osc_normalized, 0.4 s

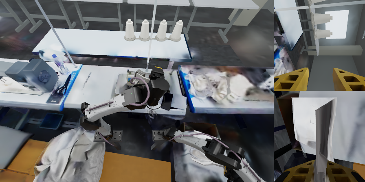R -209 -570 43, 46 -17 -87, -84 24 -49, 9. L 209 -89 489, 97 -22 -10, 8 -10 99, 29. Camera -190 21 929, 54 -2 -84, -1 -100 2

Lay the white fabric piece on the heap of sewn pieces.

[-0.167, 0.024, -0.255, 0.051, 0.000, -0.025, 1.00, 0.000, 0.000, 0.000, 0.000, 0.000, 0.000, 0.37]
